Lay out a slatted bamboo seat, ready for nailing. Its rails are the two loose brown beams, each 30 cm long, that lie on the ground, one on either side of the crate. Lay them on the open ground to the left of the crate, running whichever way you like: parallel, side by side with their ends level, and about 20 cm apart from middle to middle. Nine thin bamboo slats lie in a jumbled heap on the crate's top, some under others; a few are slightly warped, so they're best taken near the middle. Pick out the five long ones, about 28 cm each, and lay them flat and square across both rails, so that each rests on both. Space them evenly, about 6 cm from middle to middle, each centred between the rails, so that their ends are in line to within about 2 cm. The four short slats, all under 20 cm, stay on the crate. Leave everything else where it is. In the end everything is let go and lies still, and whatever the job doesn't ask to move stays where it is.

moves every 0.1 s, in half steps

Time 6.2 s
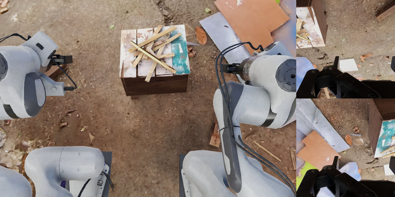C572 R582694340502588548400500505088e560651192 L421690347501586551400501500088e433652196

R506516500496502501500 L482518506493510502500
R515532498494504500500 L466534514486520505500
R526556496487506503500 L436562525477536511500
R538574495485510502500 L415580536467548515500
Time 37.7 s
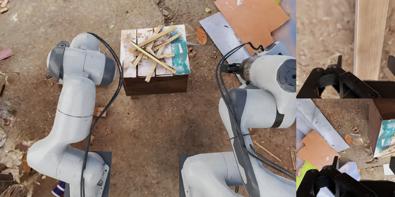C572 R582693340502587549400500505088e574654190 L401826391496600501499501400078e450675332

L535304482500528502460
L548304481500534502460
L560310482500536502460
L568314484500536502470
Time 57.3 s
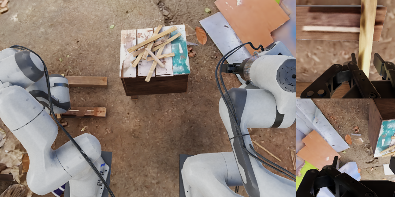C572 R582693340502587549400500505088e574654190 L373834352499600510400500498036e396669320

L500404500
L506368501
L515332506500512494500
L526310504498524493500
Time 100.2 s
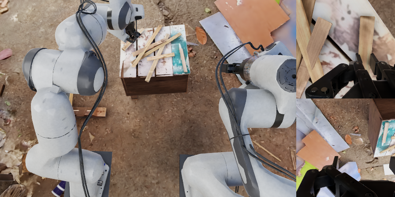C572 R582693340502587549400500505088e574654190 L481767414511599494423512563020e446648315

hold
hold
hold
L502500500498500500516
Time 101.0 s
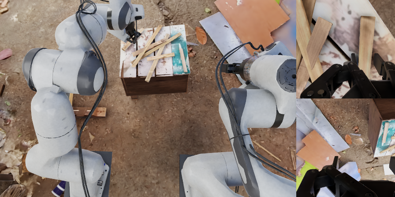C572 R582693340502587549400500505088e574654190 L481767414511599494423513563036e446648315

L502446500
L520410484500516500500
L538382464502532500500
L560374443504548499500
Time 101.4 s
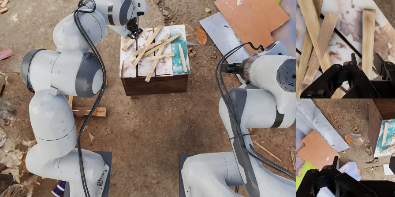C572 R582693340502587549400500505088e574654190 L486757414512599495428512568036e446645312

L572378427505558497500
L569400422504556499500
L559422420504554501500
L542446430504544501500
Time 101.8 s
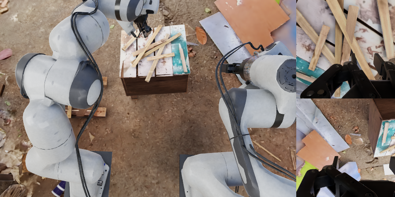C572 R582693340502587549400500505088e574654190 L498742408513599496448510585036e447639304

L530460439501536502500
L510476453500524502500
L497486464498516501500
L488494472497510503500
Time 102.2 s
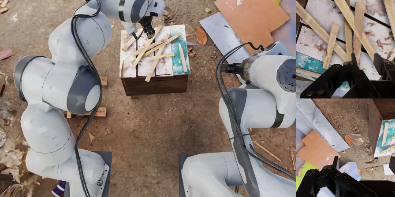C572 R582693340502587549400500505088e574654190 L502739404513599497456509590036e447637301

L488496474497508503500
L487496476497506503500
L487494476498506501500
L488494481
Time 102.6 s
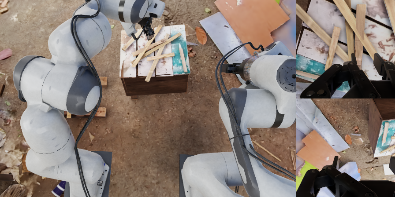C572 R582693340502587549400500505088e574654190 L502739402512599495458509590036e447637301

L491494485
L496494491
L501498496
L504500499
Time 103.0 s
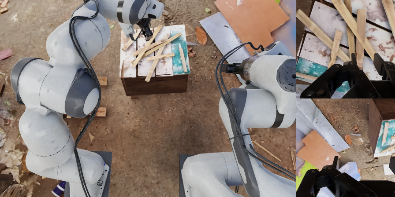C572 R582693340502587549400500505088e574654190 L500738401511599495459509591036e447635299

L506502501
L506502501
L505502503
L505502503
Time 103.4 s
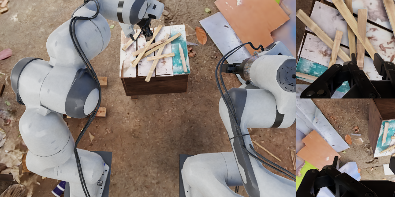C572 R582693340502587549400500505088e574654190 L500738400511599495459509591036e447635299

L503502503
L503502503
L503502503
L503502505
L500532506
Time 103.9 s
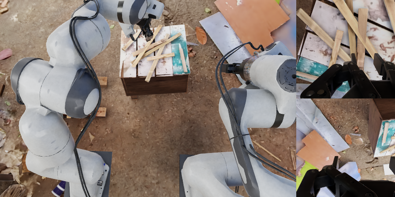C572 R582693340502587549400500505088e574654190 L501738400512599495459510591036e447636299

L500560508
L502590509
L505608512
L508602510
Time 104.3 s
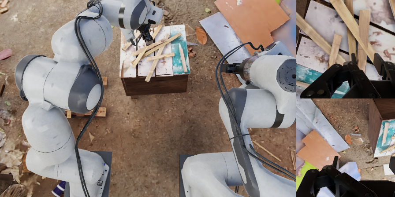C572 R582693340502587549400500505088e574654190 L500749400512599493459511590036e448638303

L510586509
L508562508
L506542508
L504526507506500501500
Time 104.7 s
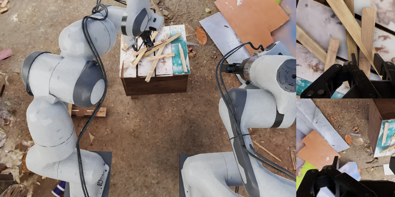C572 R582693340502587549400500505088e574654190 L502759400512599492459512590036e449641307

L502520507506500501500
L502514509505500503500
L500512508505500503500
L500510510506500501500
